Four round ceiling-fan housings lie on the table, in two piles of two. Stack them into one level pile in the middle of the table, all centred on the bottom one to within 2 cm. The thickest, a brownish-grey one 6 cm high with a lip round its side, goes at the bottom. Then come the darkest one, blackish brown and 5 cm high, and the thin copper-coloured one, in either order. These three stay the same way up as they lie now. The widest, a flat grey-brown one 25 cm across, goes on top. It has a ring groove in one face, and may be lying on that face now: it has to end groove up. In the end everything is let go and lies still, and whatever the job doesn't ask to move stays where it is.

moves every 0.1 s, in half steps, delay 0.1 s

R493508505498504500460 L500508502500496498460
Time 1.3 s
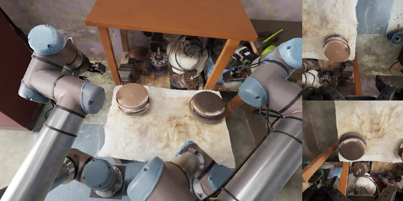C555 R594633374502587549400499505088 L435631382502587549400500504087

R483514510498506502460 L501514506498490498460
R475522513496510502460 L501522508498486496460
R472528516497512504490 L499528510496482497490
R468530518495514505460 L499530510495482495460
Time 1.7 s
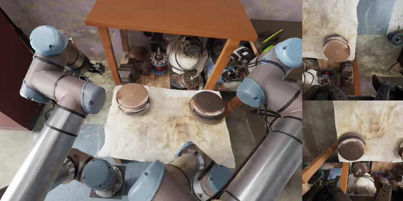C555 R592634374503587548400499508070 L435632382501587549400501500068

R466530518495514505460 L499532510495480495460
R470526518496512502460 L499528510496484497460
R470528518496512502460 L499528510496484497460
R470528518496512502460 L501528510496484497461
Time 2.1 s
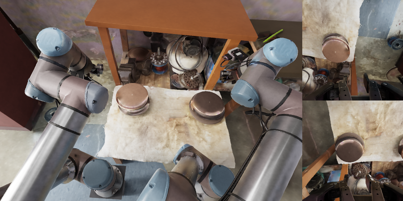C555 R588638377504588547401497513035 L435635383499588547400503493032

R468530518495514505471 L501530510495482495475
R468530518495514505486 L502530512497480494488
R466530518495514505492 L500532512497480494493
R466530518495514505500 L500532512495480495500
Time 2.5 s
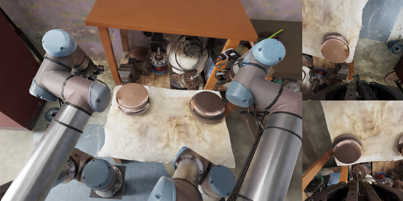C555 R585641379505589545402496518003 L435639384498589546401505486001

R470528518496512502500 L499528510496482497500
R470528518496512502500 L499528510496482497500
R470528518496512502500 L499528510496482497500
R468530518495514505500 L501530510495482495500
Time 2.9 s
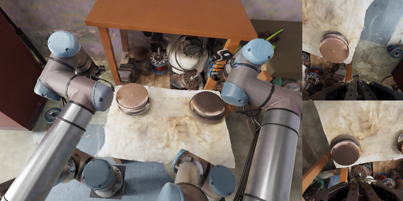C555 R581644381506590543403495524000 L435642385496590544403506478000

R468530518495514505500 L501530510495482495500
R466532518495514505500 L501532510495482495500
R466532518495514505500 L499532510495480495500
R470528516496512502500 L499528510498482496500
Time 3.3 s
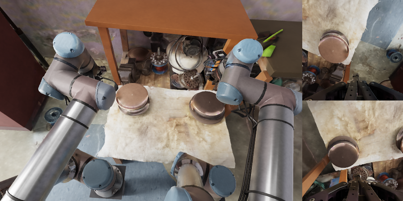C555 R577648383507591541405494529000 L435646387494591542405508470000

R470528516496512502500 L499528510498482496500
R470528518496514502500 L499528510498482496500
R468528518495514505500 L501530510495482495500
R466530518495514505500 L501532510495482495500
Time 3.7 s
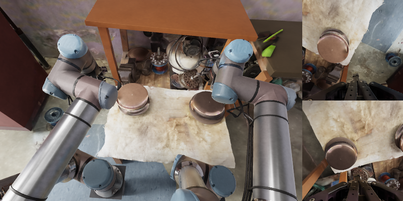C555 R573651385508592539406493534000 L435649388493591540408509463000

R466530518495514505500 L501532510495482495500
R466530520495514505500 L499532510495480495500
R470526518496512502500 L499528510496482497500
R470524518496512502500 L499528510496482497500
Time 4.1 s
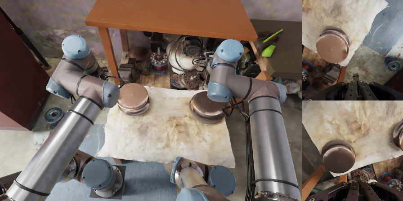C555 R569655387508593536409492540000 L435653389492592538411510456000

R470524518496512502500 L499528510496482497500
R468526518496514502500 L499530510497482494500
R468528520497514504500 L499530510497482494500
R466528520497514504500 L499532510497482494500
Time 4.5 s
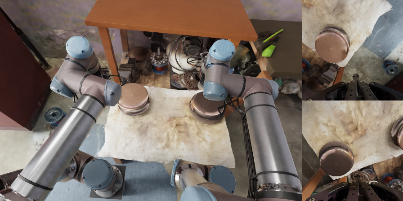C555 R565658389509594534411492545000 L435656390491593535415511449000

R466528520497514504500 L499532510495480495500
R470524518496512502500 L499528510496482497500
R470524518496512502500 L499528510496482497500
R470526518496512502500 L501528510496482497500
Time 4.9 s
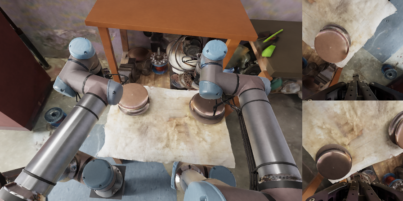C555 R562661391509594532414491550000 L435659391490594533419512443000

R468526520495514505500 L501530510495482495500
R466528520495514505500 L501532510495482495500
R466528520495514505500 L499532510495480495500
R466528520495514505500 L499532510495480495500
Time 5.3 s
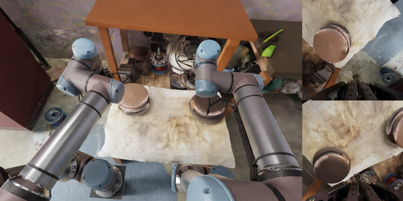C555 R558665393509595529417491555000 L435663393490595531424512436000

R470524518496512502500 L499528510498482496500
R470524518496512502500 L499528510498482496500
R470526518496514502500 L499528510497482494500
R468526518496514502500 L499530510495482495500
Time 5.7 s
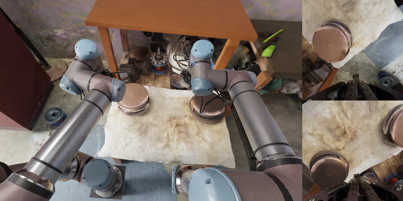C555 R554668396509596527420491559000 L435666394489595529429513430000

R466528520497514504500 L501530510495482495500
R466528520497514504500 L501532510495482495500
R464528521497514504500 L501532510495480495500
R470526518497512504500 L499528508496482497500
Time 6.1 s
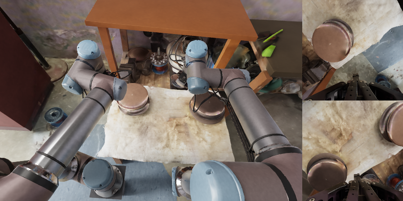C555 R550671398509596525424491564000 L435670395489596526435513425000

R470526518496512502500 L499528508496482497500
R470526518496512502500 L499528510496482497500
R468526520494514503500 L499530510495482495500
R466528520495514505500 L501532510495482495500
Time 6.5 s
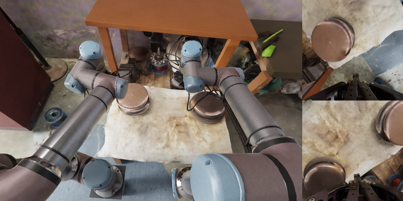C555 R546675400509597523427491568000 L435673396489597523441513420000

R464528521495514505500 L501532510495482495500
R464530521495514505500 L501532510495480495500
R468526518497512504500 L499528510498482496500
R468526518496512502500 L499528510498482496500
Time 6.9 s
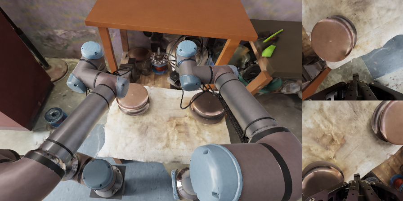C555 R542678402508598520432491572000 L435677397490597521448512416000

R468526518496512502500 L499528510497482494500
R468526518496514502500 L499530510495482495500
R466528520497514504500 L499532510495482495500
R466528520497514504500 L501532510495480495500
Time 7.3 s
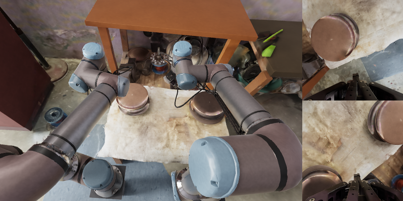C555 R538681404508598518436492576000 L435680398490598519454512412000

R466530520495514505500 L501532510495480495500
R468526518497512504500 L501528510498482496500
R468526518495512505500 L501526510498482496500
R468526518496512502500 L499528510496482497500
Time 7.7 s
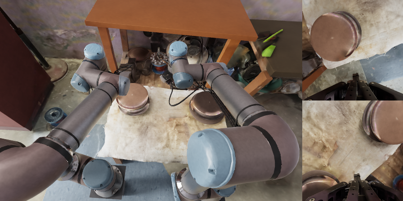C555 R535685406507598516440492580000 L435684400491598516462511408000

R466528518494514503500 L499530510495482495500
R466528518494514503500 L499530510495482495500
R466530520495514505500 L499530510495482495500
R464530521495514505500 L502528512497480494500
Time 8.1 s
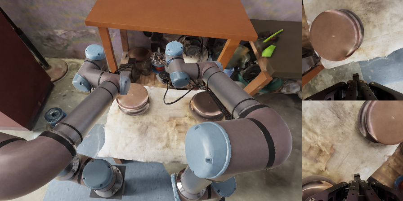C555 R531688408507599513445493583000 L435687400491599514469510406000

R468526518497512504500 L501526510497482494500
R468526518497512504500 L502526512497482494500
R468526518497514504500 L502526512497482494500
R466528518497514504500 L502528512495482495500
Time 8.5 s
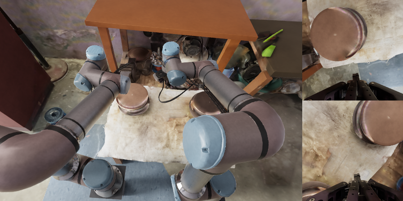C555 R527691410506599511449493586000 L435691402493599511476509403000

R466528520497514504500 L500528512495482495500
R464530521495514505500 L500528512495482495500
R464530521494514503500 L500530512496480497500
R468526518496512502500 L501526510498482496500
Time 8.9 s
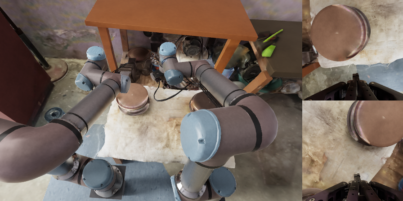C555 R523695413504599509455494589000 L436694403494599509484508402000

R468526516496512502500 L502526512498482496500
R468526516496512502500 L502526512498482496500
R466528518495514505500 L502528512495482495500
R466528520495514505500 L500528512495482495500
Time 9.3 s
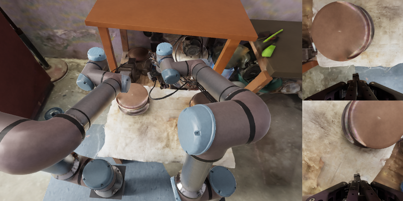C555 R519698415504600507459495591000 L436698404495600507492507401000

R464530521495514505500 L500528512495480495500
R464530521495514505500 L500528512497480494500
R468526518497512504500 L502526512498482496500
R470526516496512502500 L502524512498484496500
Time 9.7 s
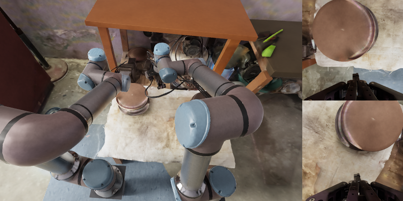C555 R515701417502600505465496594000 L436701405497600505500505400000

R472524516496512502500 L501522510498486496500
R474522515496510502500 L501522510498486496500
R475520513496510502500 L501520510498486496500
R477520513496508502500 L501518508498488496500
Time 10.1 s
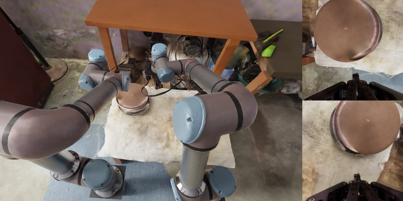C555 R512704419501600503469497595000 L436704406498600503506504400000

R479518511496508502500 L499516508498488496500
R481516510498508502500 L499514508498490496500
R483514510498506502500 L499514508498490496500
R485514508498506502500 L501512506498492498500
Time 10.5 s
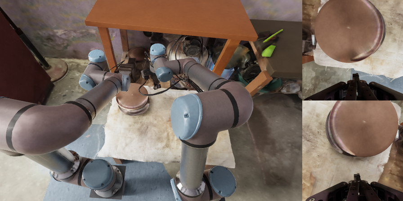C555 R509706420501600502473498596000 L436706407499600502511502401000

R485512508498506502500 L501512506500492498500
R487510508 L501510506500494498500
R487510508 L501508506500494498500
R489508507498504502500 L501508504500494498500
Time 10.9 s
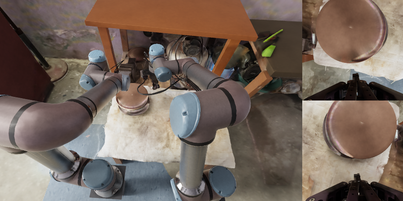C555 R508708421500600501475499597000 L436708407500600502514501401000

R491508505 L501508504
R491508505 L501508504
R493506505498504500500 L501506504500496500500
R493506505 L498506502
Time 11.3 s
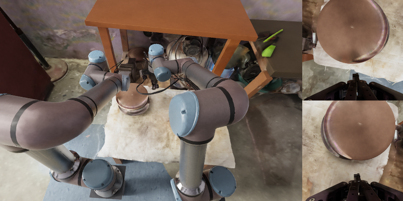C555 R507709422499600501476499597000 L436708408501600501516501401000

R493506505 L498506502498496500500
R492506503 L498506502
R492506503500502500500 L498506502498496498500
R492506503 L500506502
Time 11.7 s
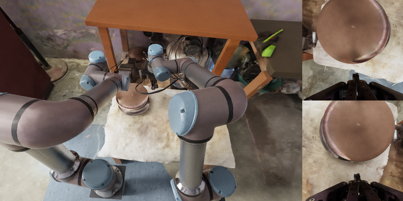C555 R506709422499600500477500597000 L436709408501600501517501402000

R495506505500504502500 L500504502500496498500
R495506505 L501504504
R495506505 L501504504500496498500
R493506505 L501506504
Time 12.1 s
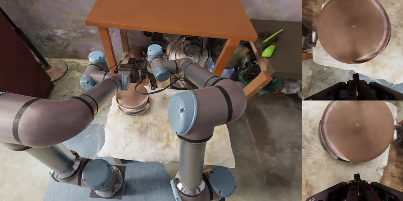C555 R505710422499600500478500598000 L436710408501600500519500402000

R495504505 L500504502
R496504502
R496502502
hold
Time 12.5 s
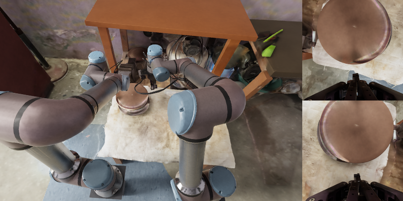C555 R504710423498600500479500598000 L436710408502600500520500402000

hold
R496512501 L501512504
R496522501 L501524504
R494532499 L502534504
R494540497 L502544504
R493544495 L502548502
R493546495 L502548502
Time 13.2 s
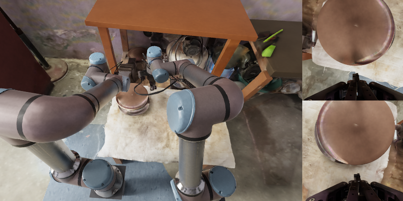C555 R504714423498600500479499598000 L436714409502600501520500402000

R493544495 L502546502
R494540497 L502542500
R491532495 L508534501
R487524496 L512526500
